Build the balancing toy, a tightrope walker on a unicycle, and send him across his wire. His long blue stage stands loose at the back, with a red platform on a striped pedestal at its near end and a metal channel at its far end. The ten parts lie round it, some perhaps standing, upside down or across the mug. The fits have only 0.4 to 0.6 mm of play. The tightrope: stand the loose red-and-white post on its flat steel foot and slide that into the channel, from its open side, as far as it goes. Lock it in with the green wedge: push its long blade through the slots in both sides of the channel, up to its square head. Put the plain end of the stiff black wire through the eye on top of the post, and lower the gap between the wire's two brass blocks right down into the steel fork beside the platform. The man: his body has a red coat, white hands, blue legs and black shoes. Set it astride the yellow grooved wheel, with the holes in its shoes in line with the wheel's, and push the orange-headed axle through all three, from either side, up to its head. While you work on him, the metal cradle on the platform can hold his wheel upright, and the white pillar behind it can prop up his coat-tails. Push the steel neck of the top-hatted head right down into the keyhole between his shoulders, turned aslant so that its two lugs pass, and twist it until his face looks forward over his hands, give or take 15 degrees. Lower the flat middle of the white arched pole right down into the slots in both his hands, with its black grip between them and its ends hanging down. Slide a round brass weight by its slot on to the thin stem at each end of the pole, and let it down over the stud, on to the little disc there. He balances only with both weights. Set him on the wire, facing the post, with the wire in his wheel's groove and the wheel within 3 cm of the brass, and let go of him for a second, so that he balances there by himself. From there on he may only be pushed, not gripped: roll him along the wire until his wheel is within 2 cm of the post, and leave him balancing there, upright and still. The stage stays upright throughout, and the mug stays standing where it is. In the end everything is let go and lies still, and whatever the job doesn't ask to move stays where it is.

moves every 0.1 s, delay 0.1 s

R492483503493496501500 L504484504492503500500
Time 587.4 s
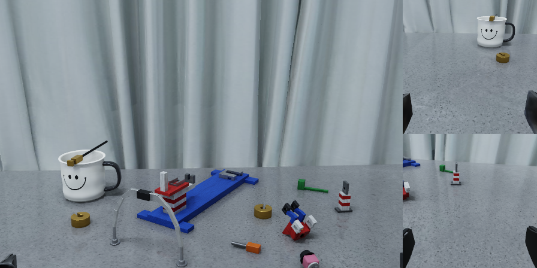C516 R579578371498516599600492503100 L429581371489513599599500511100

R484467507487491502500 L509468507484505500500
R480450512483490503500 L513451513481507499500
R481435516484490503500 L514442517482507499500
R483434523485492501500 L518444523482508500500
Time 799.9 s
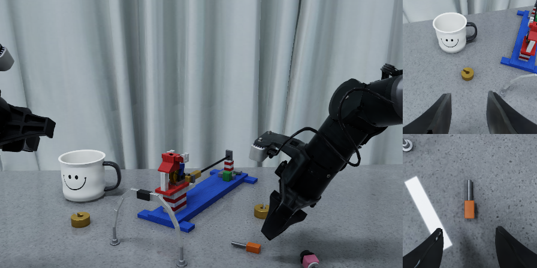C516 R528581403456588519541501591045 L441549390510555583599503486032

L499507508
L499503504
hold
hold
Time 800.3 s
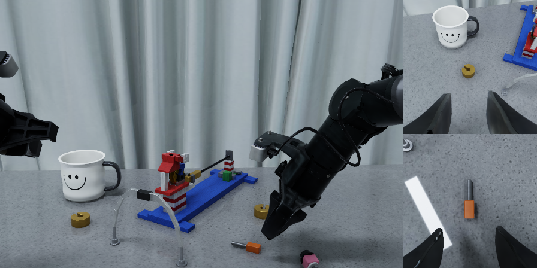C516 R528581403456588519541501591045 L441551392510557581599502487032

hold
R495508504501501500491
R491514508502501501491
R490517510502502501495
R490519507
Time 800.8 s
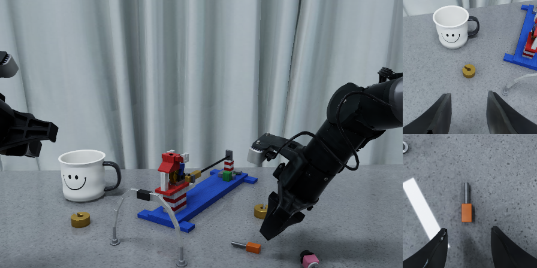C516 R527583404456587521542499591037 L441551392510558581599502487032

R491517505
R492514503498500501500
R494511502
R494510501
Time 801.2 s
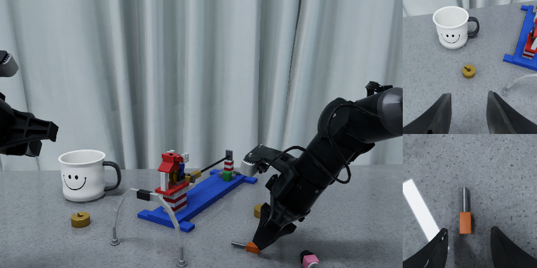C516 R525588406456587522543499590037 L441551392510557581599502486032

R494510501
R494511501498499500500
R495511500
R496508500
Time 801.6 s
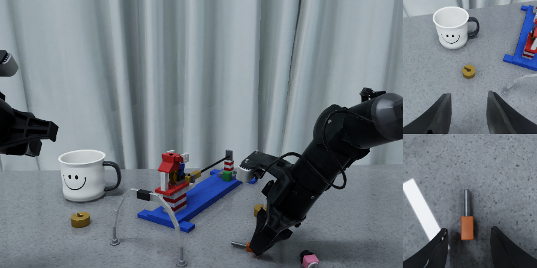C516 R524591406456587520542500591037 L441551392510557581599502486032

R497504501
R498503501
R498503500
R498502500
R498502500
R498502500
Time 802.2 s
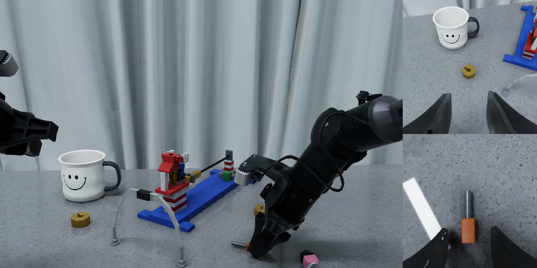C516 R523592406456587520542501591037 L441551392510557581599502486032

hold
hold
hold
hold
R500500500500500500464
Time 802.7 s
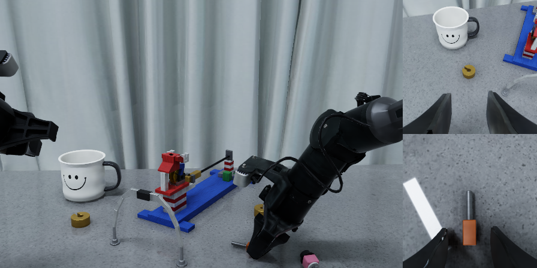C516 R523592406456588519542501591037 L441551392510557581599502486032

R500500500500500500464
R500500500500500500479
R500500500500500500490
R500500500500500500490
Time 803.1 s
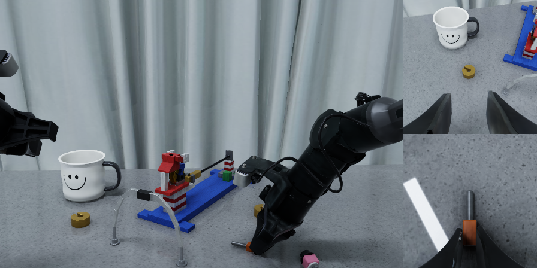C516 R523592406456588519542501591011 L441551392510557581599502486032

R500500500500500500490
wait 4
R503489497498501499490
R506477494496501497490
R505470504497504494490
R504466515500506491490
R500471527503509490490
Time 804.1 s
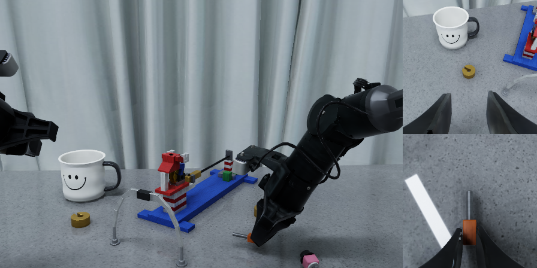C516 R523586407459589518544502590011 L441551392510557581599502486032

R497479534504510489490
R495484536504510488490
R489482534506508492490
R484479532509506495490
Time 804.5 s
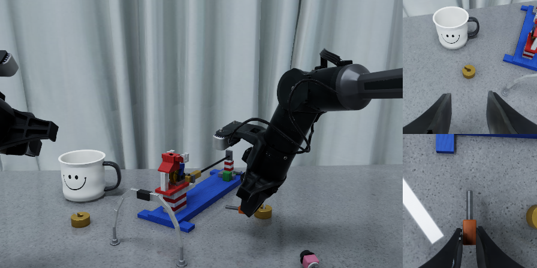C516 R519580417471592525551493586011 L441551392510557581599502486032

R480475531510504498490
R487479522508503499490
R487479518508501500490
R485479514509499501490
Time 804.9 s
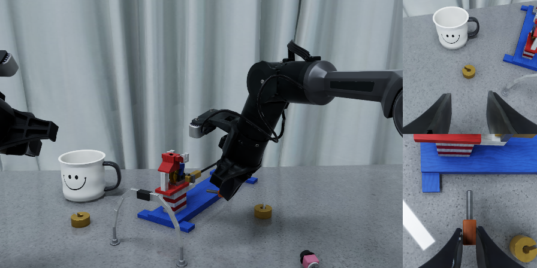C516 R511576425473591531553487584011 L441551392510557581599502486032

R485477515510498502490
R486476513509498503490
R489476513509499503490
R491476512509499503490
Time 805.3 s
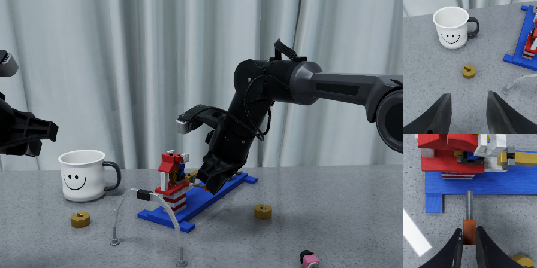C516 R505574428470589534552485584011 L441551392510557581599502486032

R494478509508499502490
R497483508508500501490
R500486506507500501490
R501489506507500501490
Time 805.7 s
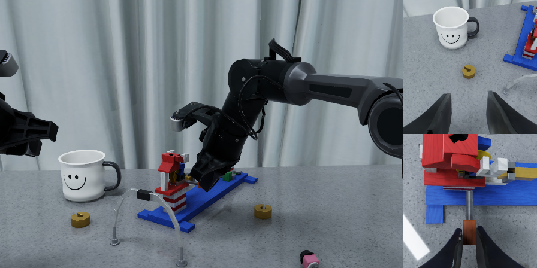C516 R502574429469589535551485585011 L441551392510557581599502486032

R502491506506500501490
R502493506506500501490
R502489506506500501490
R502487506506501501490
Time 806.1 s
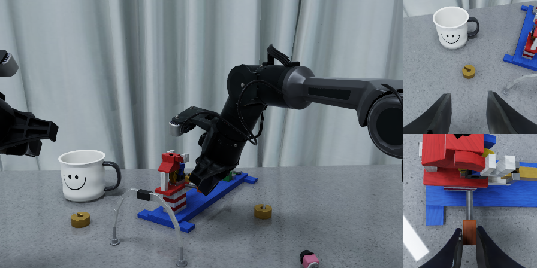C516 R502576429469588535550484585011 L441551392510557581599502486032

R502485505506501501490
R502484505506501501490
R503484505506501501490
R503484506506501501490
R503485505505501501490
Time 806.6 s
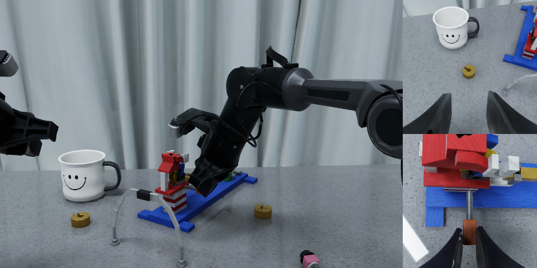C516 R502577429469588535550484585011 L441551392510557581599502486032

R503487503504501501490
R502490502503500501490
R501494501
hold
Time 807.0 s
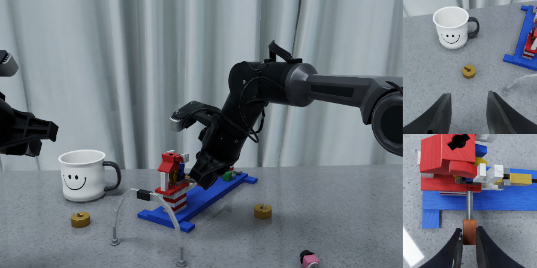C516 R502573430468586539550481584011 L441551392510557581599502486032

hold
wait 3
R498500501501500501490
R496500502502501502490
R497499502
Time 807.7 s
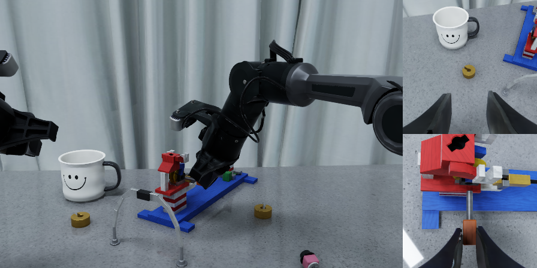C516 R502573430467586539551481584011 L441551392510557581599502486032

R498499502
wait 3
R499499500
R498500500
R497501500
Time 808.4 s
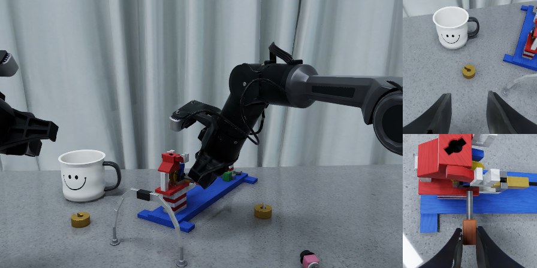C516 R502573431467585540551481584011 L441551392510557581599502486032

R497501500
R498501501
R498502501
R498501502
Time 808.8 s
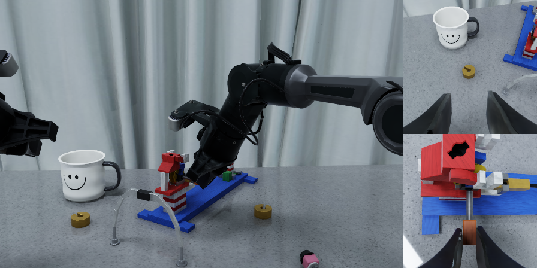C516 R501573431467585541552480583011 L441551392510557581599502486032

R497501502
R497501503
R496502503
R497503502
R498504501
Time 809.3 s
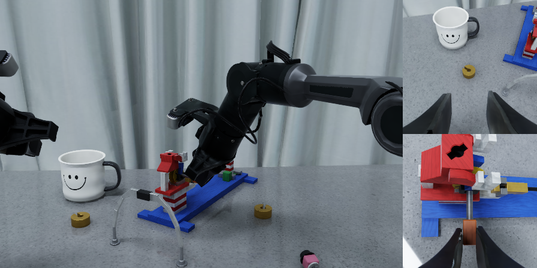C516 R500573431466585541552480583011 L441551392510557581599502486032

R498504502
R498504502
R498504501
R498504501
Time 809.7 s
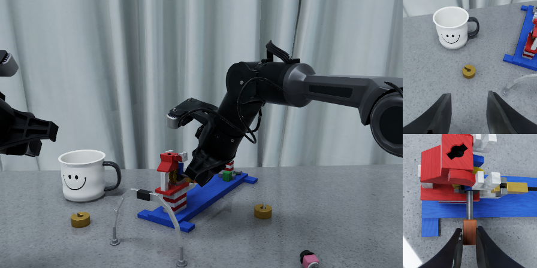C516 R500573431467585541552480583011 L441551392510557581599502486032

R498503501
R498503501
R498502501
hold
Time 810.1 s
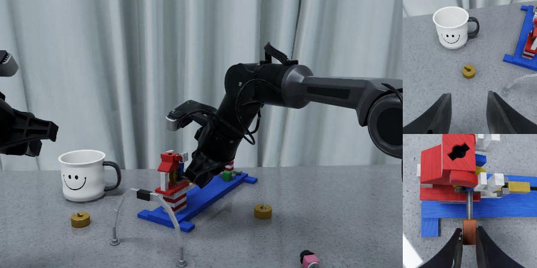C516 R500574431467585541551480583011 L441551392510557581599502486032

hold
R502499499
R502499499
R502499499
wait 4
R502499499501500498490
R503499499501500496490
R501498500502500495490
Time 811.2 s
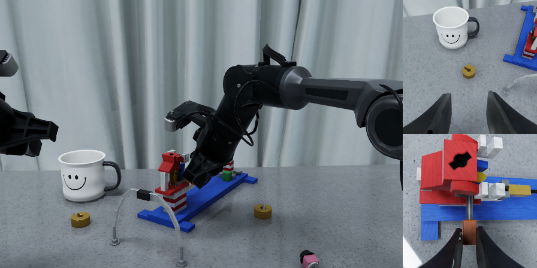C516 R499574432467585541551480583011 L441551392510557581599502486032

R500497500502500495490
R499497500501500497490
R499498501
hold
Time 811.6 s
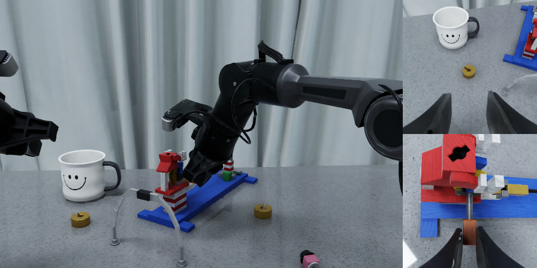C516 R499573431470585542550477583011 L441551392510557581599502486032

R500500502
R500500502
hold
hold
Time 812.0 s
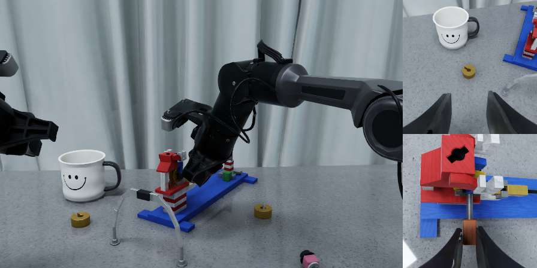C516 R499573431470586542550476583011 L441551392510557581599502486032

hold
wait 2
R501501499499500499490
R501501498498500498490
R500500499
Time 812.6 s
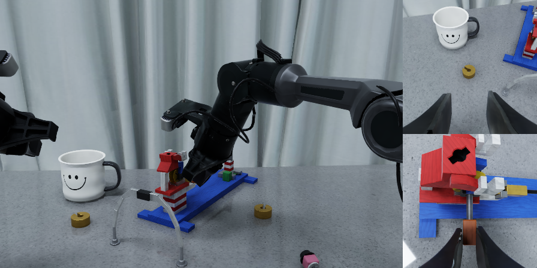C516 R499573432471586542550476583011 L441551392510557581599502486032

R499499499
R498499500
R497499501
R497499501
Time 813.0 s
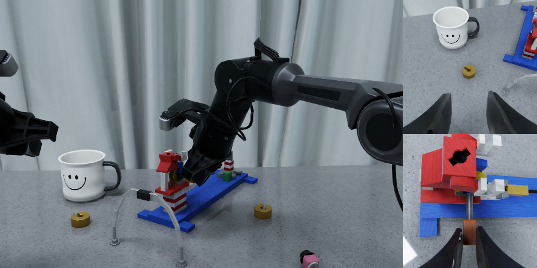C516 R499572432472587541550476583011 L441551392510557581599502486032

R498500501
R498500501
R497499501
R498499501
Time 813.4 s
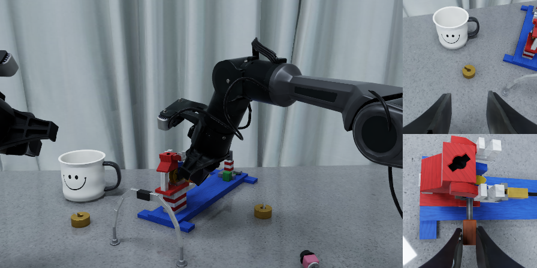C516 R498572432472587541550476583011 L441551392510557581599502486032

hold
hold
hold
R498499500
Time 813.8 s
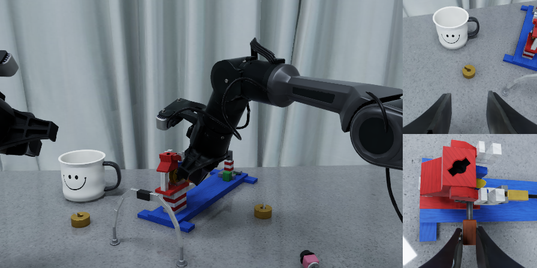C516 R498572432472587541550476583011 L441551392510557581599502486032

R497499501
R496499502
R495499503
R495499503
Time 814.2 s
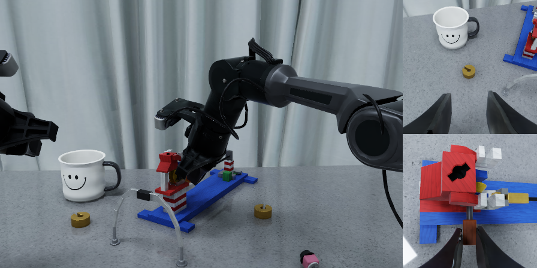C516 R497572433472587541550477584011 L441551392510557581599502486032

R496499503
R496499502500500499490
R496499502
R494499503
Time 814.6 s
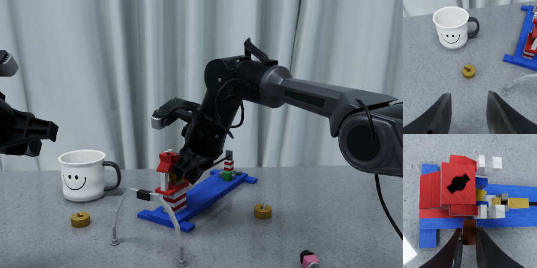C516 R496572434473587540549477584011 L441551392510557581599502486032

R493499504
R495499503
R498499501
R498499500
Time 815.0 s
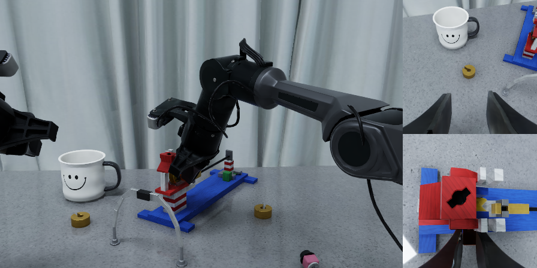C516 R494573435473587540549476584011 L441551392510557581599502486032

R498499500
R498499500
R498499500
R498499500
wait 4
R499499500500500500514
R500500500500500500508
hold
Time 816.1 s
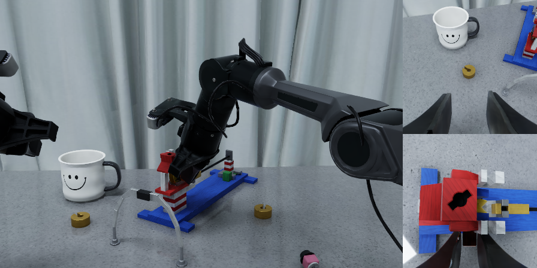C516 R494572435473587541549476584016 L441551392510557581599502486032

R502501501
R504501500
R504501500
R503501500
R502501499
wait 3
R502487495502500502500
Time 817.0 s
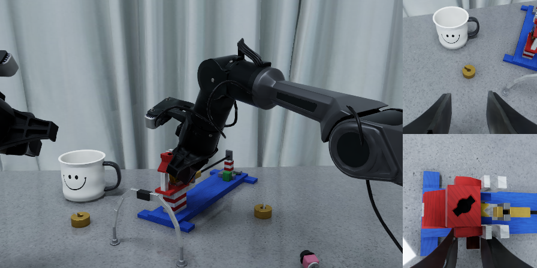C516 R493572434473587541549476584019 L441551392510557581599502486032

R503474491505500504500
R508465487507502508500
R512459486508505512500
R520477485501510511507
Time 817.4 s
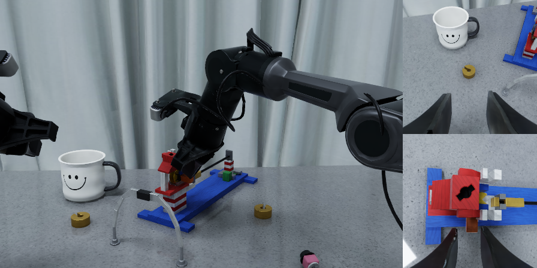C516 R496566431471585543551476582019 L441551392510557581599502486032

R526497485493513509507
R521506491492510506500
R522511491490512506507
R524513487488514507507
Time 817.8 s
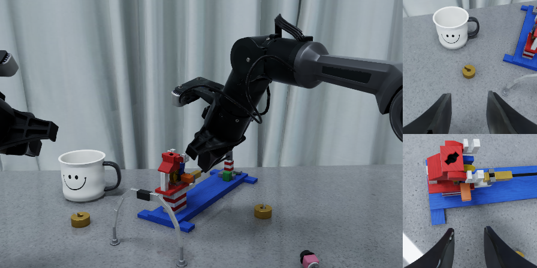C516 R504563426470585543562483576027 L441551392510557581599502486032

R528515483485518508510
R530516480484519508507
R529518478483519507509
R528519476483519507507
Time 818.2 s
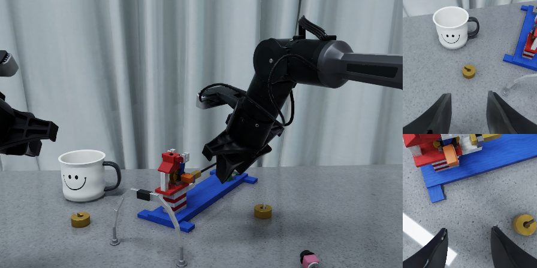C516 R514567420471589536577498564039 L441551392510557581599502486032

R529520474483519506500
R530521472483519506500
R520517480487513504500
R520518480488511502500
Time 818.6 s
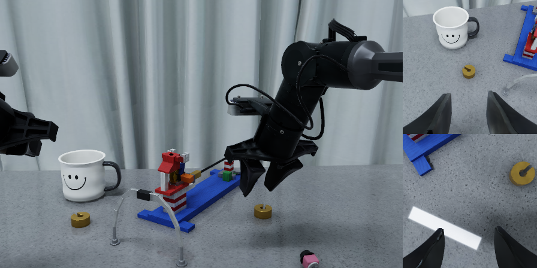C516 R525570412473592529588512545043 L441551392510557581599502486032

R523521477488511501500
R527524474487512501500
R518520481489508500500
R515518484491505499500
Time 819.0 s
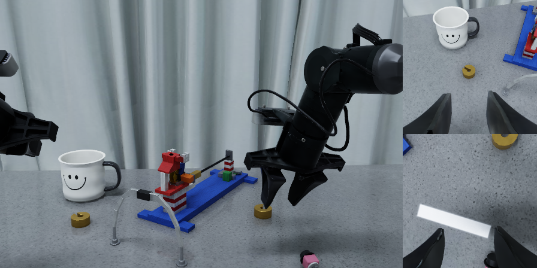C516 R533573406475594524593516533043 L441551392510557581599502486032

R514518485492504499500
R515519484492503499500
R513519486492503499500
R510517489492502499500
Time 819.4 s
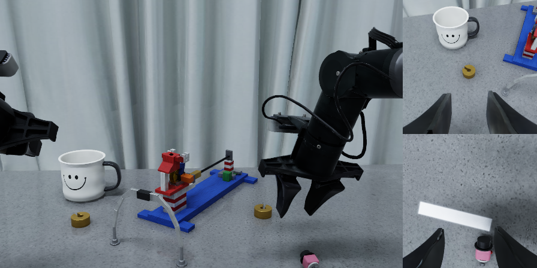C516 R538575402477595522594517528043 L441551392510557581599502486032

R508516490493502499500
R507516491493501499500
R506517490493501499500
R506517491493501498500
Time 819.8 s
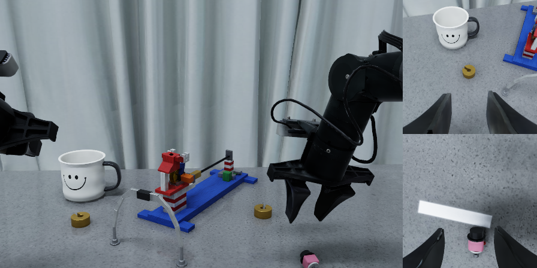C516 R541576399478595521595517526043 L441551392510557581599502486032

R506516491493501498500
R504515493493501499500
R503514495494501499500
R502514496494500499500
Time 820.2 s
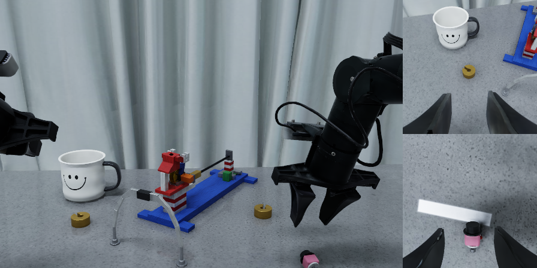C516 R542577398478595521595516525043 L441551392510557581599502486032

R501514496494500499500
R501514496494500499500
R501514496494500499500
R501512497494500499500
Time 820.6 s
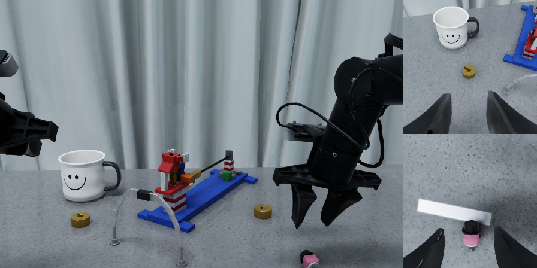C516 R543577398478596520596516524043 L441551392510557581599502486032

R500510498495499499500
R500507498497499499500
R499503499
hold
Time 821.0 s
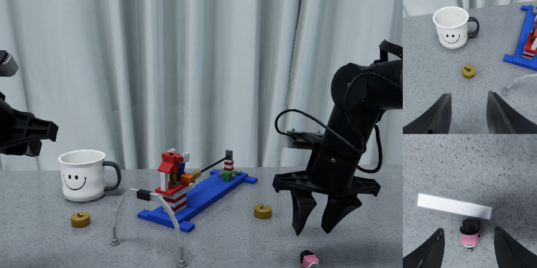C516 R543580397479596516596516524043 L441551392510557581599502486032

hold
R498510499495499499488
R496518499491499498488
R495520499490499497493
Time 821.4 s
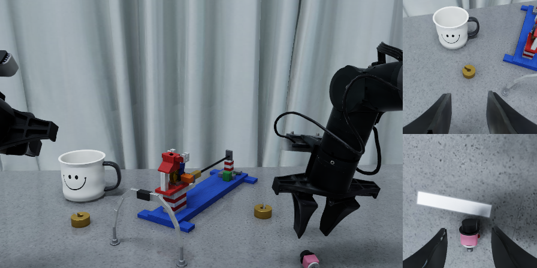C516 R543582397480597513596516523035 L441551392510557581599502486032

R494516502493499498495
R494511503497499499500
R495508503
R495504503
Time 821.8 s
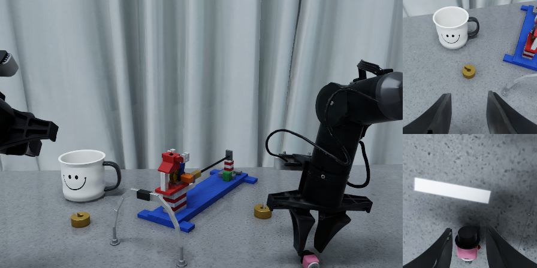C516 R542589397483599504596515523029 L441551392510557581599502486032

R496504503
R497505501
R497507500500500500500
R497508499
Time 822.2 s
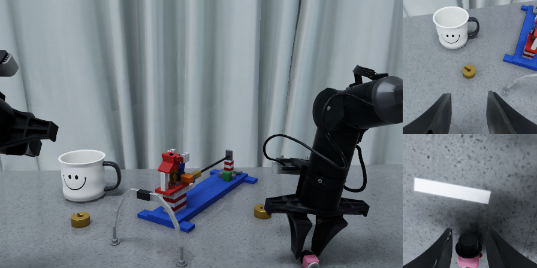C516 R541591398483599504596515523029 L441551392510557581599502486032

R497505499
R498502499
hold
hold
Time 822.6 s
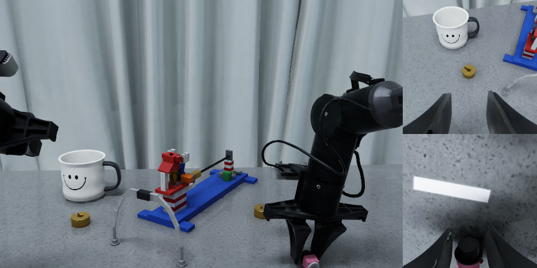C516 R541593398484599504596515523029 L441551392510557581599502486032

R498499500
R498499500
hold
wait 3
R500499500500500500480
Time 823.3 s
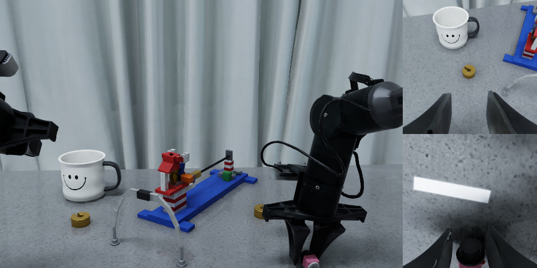C516 R541593398484599504596515523029 L441551392510557581599502486032

R500499500500500500480
R500499500500500500491
R500499500500500500492
R500499500500500500492
R500499500500500500492
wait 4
R499485499502500501490
R498470498504500503490
